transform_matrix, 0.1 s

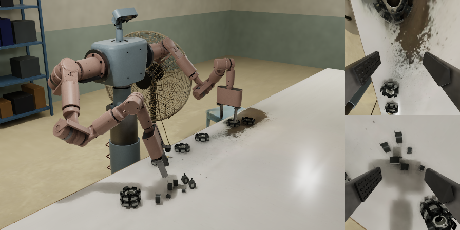R 522 -336 100, 29 18 -94, 53 -85 0, 82. L 454 398 83, 0 -1 -100, 100 -5 0, 82. Camera 1332 -1479 851, -53 78 -34, 83 56 0
right matrix: 0.799 0.528 0.287 0.522 0.495 -0.849 0.184 -0.336 0.341 -0.004 -0.940 0.100; gripper: 0.082
left matrix: 0.050 0.999 -0.001 0.454 0.999 -0.050 -0.006 0.398 -0.006 -0.001 -1.000 0.083; gripper: 0.082

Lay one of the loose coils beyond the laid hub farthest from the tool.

right matrix: 0.662 0.667 0.340 0.541 0.591 -0.745 0.310 -0.298 0.460 -0.004 -0.888 0.110
